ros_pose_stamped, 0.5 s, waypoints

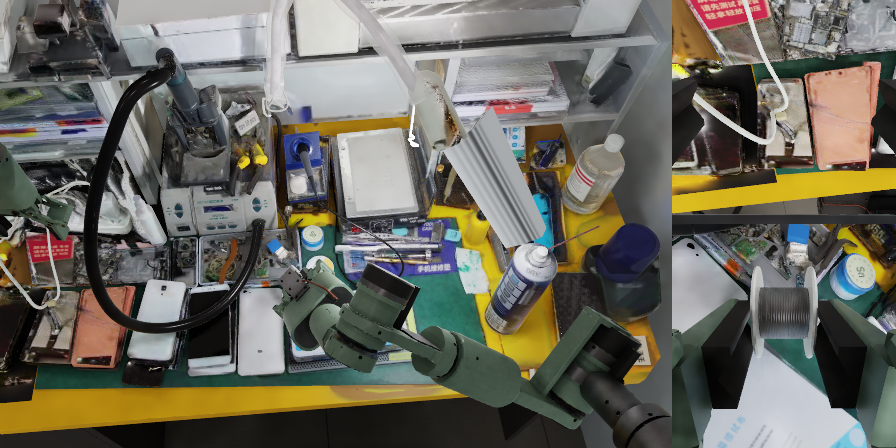R 412 52 92, 58 29 -76, 72 -61 32, 28. L 415 453 177, 2 0 -100, 4 -100 0, 75. Camera 12 -50 941, 52 6 -85, 11 -99 0
right_pose: {position: {x: 0.4123, y: 0.0525, z: 0.0921}, orientation: {x: 0.829, y: 0.440, z: 0.345, w: 0.008}}
right_gripper: {position: 0.0285}
left_pose: {position: {x: 0.4153, y: 0.4529, z: 0.1768}, orientation: {x: 1.000, y: 0.018, z: 0.009, w: 0.001}}
left_gripper: {position: 0.0754}

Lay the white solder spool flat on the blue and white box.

right_pose: {position: {x: 0.3972, y: 0.0421, z: 0.0907}, orientation: {x: 0.670, y: 0.638, z: 0.371, w: 0.080}}
right_gripper: {position: 0.0221}
